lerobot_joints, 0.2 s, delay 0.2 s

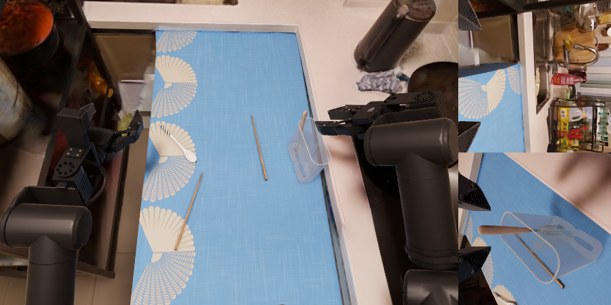R joints -30 -35 6 -104 -161 -70 -77, 548 -302 211, 47 43 -77, -65 76 3, 48. L joints -2 9 0 -118 9 42 -6, 591 214 204, 95 -17 -27, -17 -99 3, 108. Camera 148 -1 843, 44 -8 -89, -3 -100 7
{"right_j1.pos": -29.9, "right_j2.pos": -35.1, "right_j3.pos": 5.9, "right_j4.pos": -103.7, "right_j5.pos": -160.8, "right_j6.pos": -70.2, "right_j7.pos": -76.5, "right_grip.pos": 45, "left_j1.pos": -2.4, "left_j2.pos": 8.9, "left_j3.pos": -0.1, "left_j4.pos": -118.4, "left_j5.pos": 9.3, "left_j6.pos": 42.0, "left_j7.pos": -6.2, "left_grip.pos": 100}

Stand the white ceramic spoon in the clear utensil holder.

{"right_j1.pos": -32.2, "right_j2.pos": -36.7, "right_j3.pos": 14.0, "right_j4.pos": -110.5, "right_j5.pos": -156.3, "right_j6.pos": -64.1, "right_j7.pos": -72.9, "right_grip.pos": 45, "left_j1.pos": -2.4, "left_j2.pos": 8.9, "left_j3.pos": -0.1, "left_j4.pos": -118.4, "left_j5.pos": 9.3, "left_j6.pos": 42.0, "left_j7.pos": -6.2, "left_grip.pos": 100}
